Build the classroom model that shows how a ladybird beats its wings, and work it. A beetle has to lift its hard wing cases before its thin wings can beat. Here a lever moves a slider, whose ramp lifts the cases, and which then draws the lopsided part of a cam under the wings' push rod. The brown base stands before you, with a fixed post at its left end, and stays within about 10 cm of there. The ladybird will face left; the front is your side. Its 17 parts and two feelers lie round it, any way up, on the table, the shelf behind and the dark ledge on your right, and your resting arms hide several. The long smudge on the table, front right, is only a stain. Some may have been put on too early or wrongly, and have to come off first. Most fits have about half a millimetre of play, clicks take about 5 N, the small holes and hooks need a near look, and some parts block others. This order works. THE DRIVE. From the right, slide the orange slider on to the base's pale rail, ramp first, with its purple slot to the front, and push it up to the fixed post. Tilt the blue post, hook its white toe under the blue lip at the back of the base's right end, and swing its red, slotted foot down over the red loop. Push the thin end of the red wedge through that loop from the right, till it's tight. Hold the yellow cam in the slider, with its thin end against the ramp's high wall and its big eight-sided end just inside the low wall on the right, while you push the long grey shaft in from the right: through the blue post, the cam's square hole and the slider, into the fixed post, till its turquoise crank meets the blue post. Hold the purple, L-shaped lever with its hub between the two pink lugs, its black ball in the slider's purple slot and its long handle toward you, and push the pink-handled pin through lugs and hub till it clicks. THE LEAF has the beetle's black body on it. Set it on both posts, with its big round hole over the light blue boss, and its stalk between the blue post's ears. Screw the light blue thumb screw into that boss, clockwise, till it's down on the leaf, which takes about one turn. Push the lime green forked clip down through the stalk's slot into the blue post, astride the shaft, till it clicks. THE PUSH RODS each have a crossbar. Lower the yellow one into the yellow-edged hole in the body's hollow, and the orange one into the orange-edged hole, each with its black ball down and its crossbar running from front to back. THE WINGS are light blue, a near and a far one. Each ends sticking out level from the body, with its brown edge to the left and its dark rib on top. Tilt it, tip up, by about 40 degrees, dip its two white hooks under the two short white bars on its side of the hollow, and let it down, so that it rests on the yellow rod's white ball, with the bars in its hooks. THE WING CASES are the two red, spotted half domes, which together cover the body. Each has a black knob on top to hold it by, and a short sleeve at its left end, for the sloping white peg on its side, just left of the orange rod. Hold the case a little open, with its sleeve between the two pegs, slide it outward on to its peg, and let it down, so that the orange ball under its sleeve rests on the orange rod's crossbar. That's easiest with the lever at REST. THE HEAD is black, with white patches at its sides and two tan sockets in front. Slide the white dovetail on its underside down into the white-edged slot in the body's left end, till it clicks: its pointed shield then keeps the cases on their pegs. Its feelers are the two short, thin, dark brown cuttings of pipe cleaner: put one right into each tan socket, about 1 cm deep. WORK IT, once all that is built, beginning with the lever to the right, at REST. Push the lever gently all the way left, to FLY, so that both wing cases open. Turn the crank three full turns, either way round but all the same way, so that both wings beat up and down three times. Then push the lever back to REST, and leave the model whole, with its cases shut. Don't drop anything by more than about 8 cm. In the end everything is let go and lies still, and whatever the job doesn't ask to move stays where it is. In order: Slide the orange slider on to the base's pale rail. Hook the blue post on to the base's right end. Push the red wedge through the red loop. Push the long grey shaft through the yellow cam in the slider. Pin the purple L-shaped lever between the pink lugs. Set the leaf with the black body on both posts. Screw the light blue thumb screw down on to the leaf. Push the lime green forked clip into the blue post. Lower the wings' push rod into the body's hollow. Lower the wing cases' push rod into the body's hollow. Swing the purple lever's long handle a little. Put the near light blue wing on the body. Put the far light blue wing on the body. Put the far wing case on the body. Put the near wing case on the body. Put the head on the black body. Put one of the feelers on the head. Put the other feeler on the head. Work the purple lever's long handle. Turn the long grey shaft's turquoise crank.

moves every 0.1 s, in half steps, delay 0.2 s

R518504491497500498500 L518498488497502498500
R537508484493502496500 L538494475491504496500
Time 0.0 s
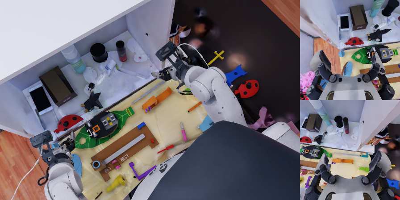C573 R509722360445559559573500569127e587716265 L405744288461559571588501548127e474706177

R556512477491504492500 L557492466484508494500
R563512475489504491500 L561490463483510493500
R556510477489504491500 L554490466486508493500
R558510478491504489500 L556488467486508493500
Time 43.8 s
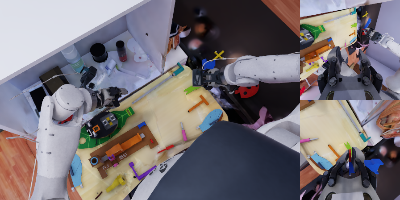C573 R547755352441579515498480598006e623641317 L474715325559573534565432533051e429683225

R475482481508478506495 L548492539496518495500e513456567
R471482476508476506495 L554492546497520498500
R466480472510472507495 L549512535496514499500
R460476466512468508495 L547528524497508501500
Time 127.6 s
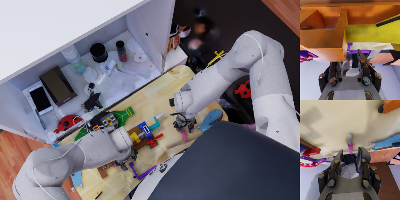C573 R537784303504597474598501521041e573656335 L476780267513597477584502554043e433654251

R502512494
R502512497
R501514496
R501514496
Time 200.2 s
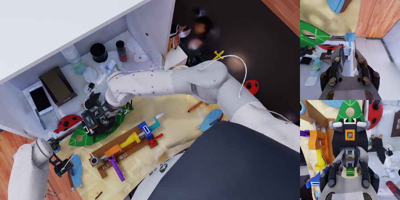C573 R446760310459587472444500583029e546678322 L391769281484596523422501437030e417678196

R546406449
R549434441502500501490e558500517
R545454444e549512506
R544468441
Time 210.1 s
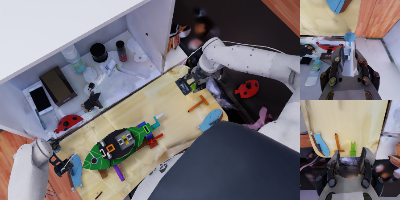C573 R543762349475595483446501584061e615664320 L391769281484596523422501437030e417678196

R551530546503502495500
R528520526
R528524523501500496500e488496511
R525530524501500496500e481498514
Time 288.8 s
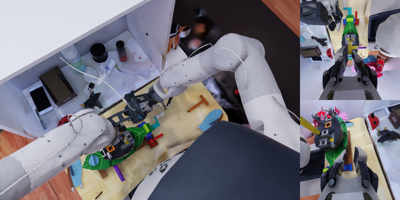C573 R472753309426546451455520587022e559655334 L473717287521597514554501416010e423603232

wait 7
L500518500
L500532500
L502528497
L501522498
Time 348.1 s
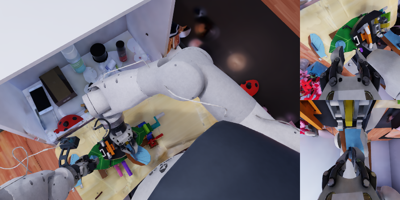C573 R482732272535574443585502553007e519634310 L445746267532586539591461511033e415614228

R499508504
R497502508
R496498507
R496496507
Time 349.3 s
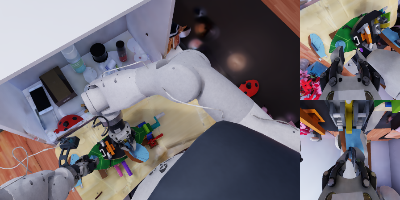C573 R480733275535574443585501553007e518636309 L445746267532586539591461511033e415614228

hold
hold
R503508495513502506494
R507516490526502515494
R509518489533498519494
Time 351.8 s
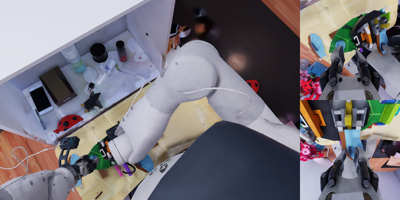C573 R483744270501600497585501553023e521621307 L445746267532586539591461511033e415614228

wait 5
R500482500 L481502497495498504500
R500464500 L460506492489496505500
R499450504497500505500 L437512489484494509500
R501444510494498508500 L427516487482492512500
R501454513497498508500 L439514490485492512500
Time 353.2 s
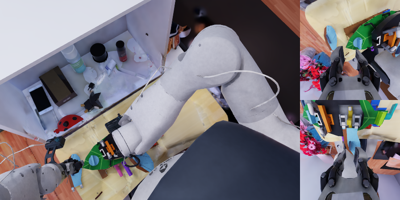C573 R483733275492599492583511555023e532613313 L427751264521594525593472524033e417614231

R524534557491500511500 L446544488481492511500
R523538559492500512500 L447548489481492511500
R523540559492502512500 L461548490483494511500
R524540562493502510500 L471550493484494509500
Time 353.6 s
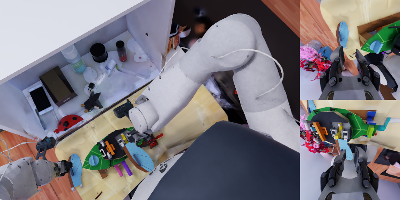C573 R486738287481597485580524555023e542616322 L415758261513598513593483533033e417620234

R521540562493500510500 L480550494486494507500
R519538558493500510500 L485546497489496505500
R518534553494502508500 L494538498492498504500
R514528543496502507500 L497532498493498503500
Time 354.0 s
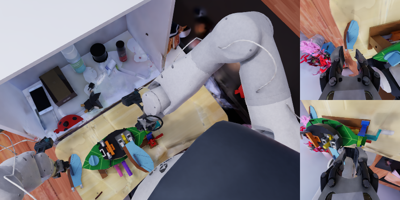C573 R490745299473594480577533555023e550621327 L409768259507600503592492538033e418628239

R511522534497500505500 L500526500494498501500
R508514524 L498520499
R506512521498502503500 L503518499
R505510518 L503518499
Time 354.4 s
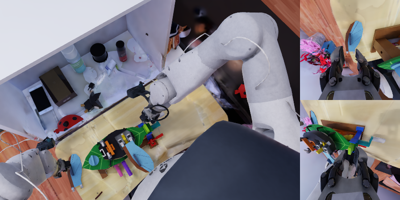C573 R493750306469592477575539553023e554625330 L408773259505600499592496540033e419634241

R508510517499500502500 L503518499
R503508514 L503516499
R503508514498500503500 L503514499
R503508514e514512507 L502514501
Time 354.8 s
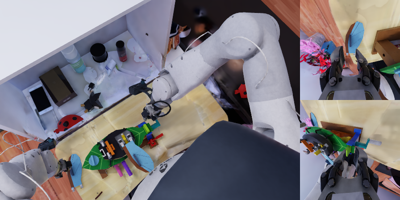C573 R494752310467591476575540553023e555627331 L408776259505600498592496540033e420637241

R506508516 L502514501
R502504508 L504510501
L504504501
hold
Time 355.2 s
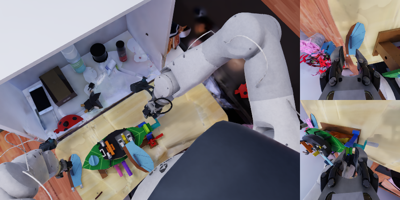C573 R494753312466591476574542553023e557628332 L408779259505600498592496540033e420640241

hold
L504518501
L504532501
L506526499
L504520501
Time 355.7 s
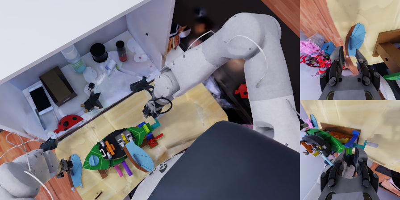C573 R494753312466591476574542553023e557629332 L408781259505600499592496540033e420642241

L503520502
L504522498
L504518498
L503514499
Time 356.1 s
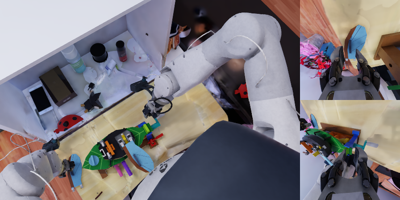C573 R494753312466591476574542553023e557629332 L408785259505600499592496540033e421646241

L503514499
L503516499
L503516499
L503508499
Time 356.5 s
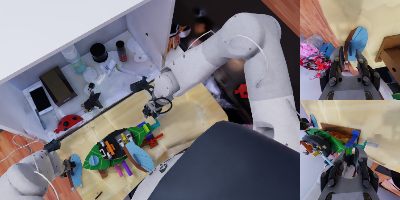C573 R494753312466591476574542553023e557629332 L408788259505600499592496540033e421649241

hold
L503500499500500500466
L503500499500500500466
L503500499500500500478
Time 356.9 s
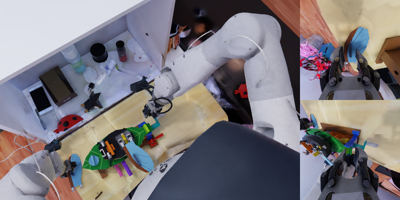C573 R494753312466591476574542553023e557629332 L408790259505600499592496540028e422651241

L500500500500500500493
L500500500500500500493
L500500500500500500493
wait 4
L500482500
L500466500
L486448493
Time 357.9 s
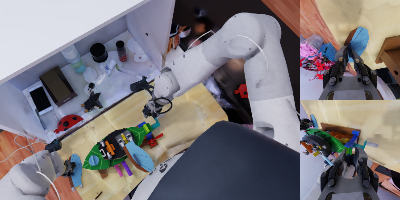C573 R494753312466591476574542553023e557629332 L409789259505600499592496540008e421650241

L474438485502498504493
L470426484508496506493
L472420484513496509493
L484402492517496511493
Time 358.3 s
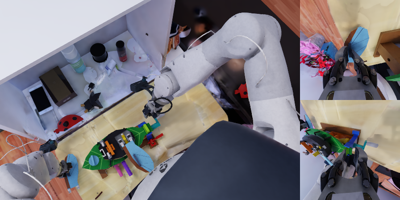C573 R494753312466591476574542553023e557629332 L407779258504600501592496540008e419639240

L499390502517494511493
L515386517519494511493
L528388526519496511493
L543394536518496509493
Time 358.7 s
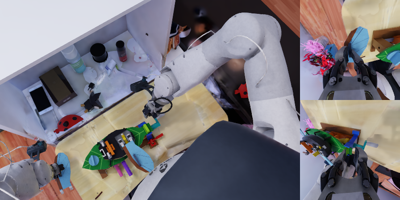C573 R494753312466591476574542553023e557629332 L405759259496599513590498543008e418620235

L550400543518496509493e522418464
L560408550518496509493e524430468
L566414556519496508493
L574422562516498508493
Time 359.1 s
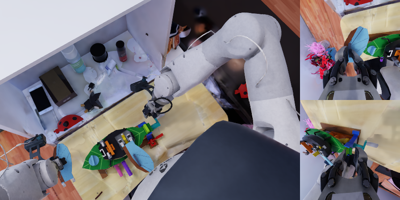C573 R494753312466591476574542553023e557629332 L412739266487596525589500546008e422602229

L578428564516498508493
L572446558514500507493
L563460547513500506493
L558468543511500505493
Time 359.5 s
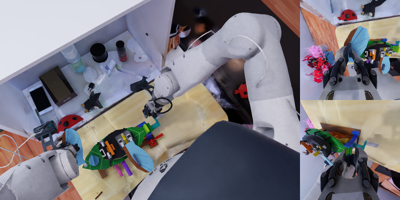C573 R494753312466591476574542553023e557629332 L426724278480591535587501549008e427593227

L540478529508502503493
L541484532508500506493
L548486537510498507493
L564486545511500505493
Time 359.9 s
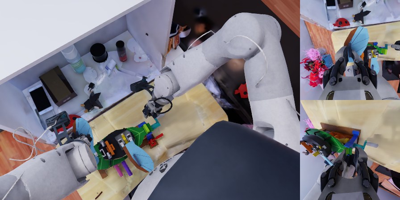C573 R494753312466591476574542553023e557629332 L435718286475588541586501550008e431591230

L543492529508500503493
L544500532508500503493
L549508538510498507493
L565510546513500506493e518546556
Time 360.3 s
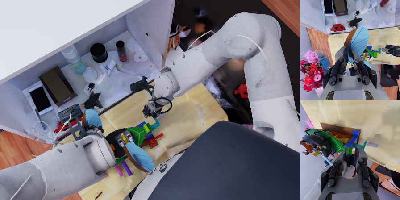C573 R494753312466591476574542553023e557629332 L444715293471584547586501552008e434594236

L544510527508500503493e510534536
L538520523506500502493
L534524525507498504493
L537526524505498503493
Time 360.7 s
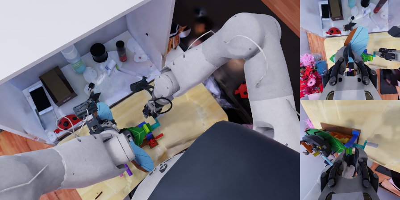C573 R494753312466591476574542553023e557629332 L453717300467579552585500553008e437600244

L528522519503500502493
L520516513503500502493
L512518508
L507520504
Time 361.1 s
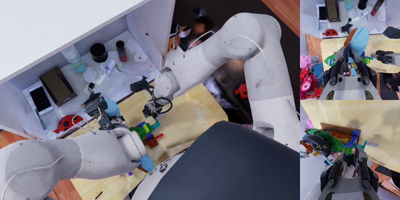C573 R494753312466591476574542553023e557629332 L459721304465576555585501553008e441606251

L503518502
L502516501
L503516502
L502518501
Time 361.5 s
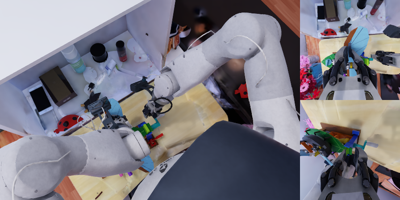C573 R494753312466591476574542553023e557629332 L461724305464575555585501553008e443610254

L501516503
L499510502
L499504502
hold
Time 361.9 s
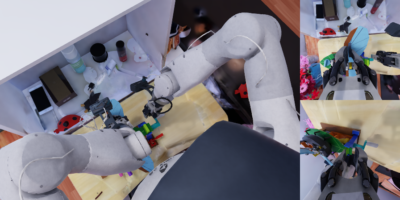C573 R494753312466591476574542553023e557629332 L461726306464575555584501554008e443612255

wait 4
L501512498
L502522497
L501528496
L499524497
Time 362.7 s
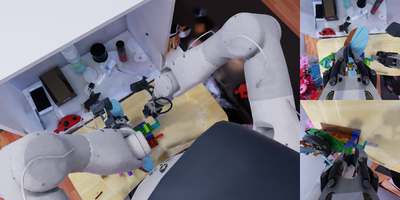C573 R494753312466591476574542553023e557629332 L461728306464575555584500554008e444614256

L498516499
L502508497
L504502493
L506498492
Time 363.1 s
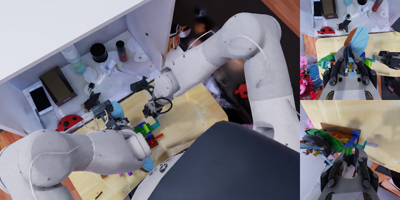C573 R494753312466591476574542553023e557629332 L461732305464575555584501554008e444617257

L507496490
L506494492
L504492493
L503490495
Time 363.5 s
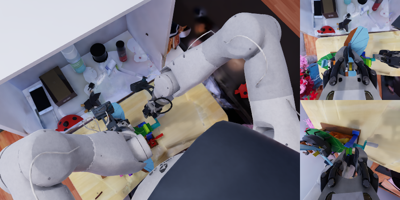C573 R494753312466591476574542553023e557629332 L462732304464575555584501554008e444617257

L504490493
L503494495
L501498498
L501498498
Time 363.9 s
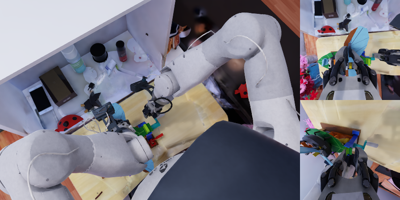C573 R494753312466591476574542553023e557629332 L463731303464575555584501554008e444616257

hold
L497508505487502491493
L493518514475502483493
L487524516470498480493
L488524514468498479493
L491526513468498479493
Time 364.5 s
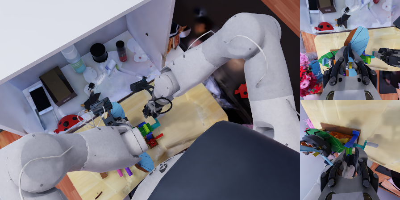C573 R494753312466591476574542553023e557629332 L462733305471584547585500552008e442614255

L491528513467498481493
L493528510469498482493
L494524508474498485493
L496522507482500488493
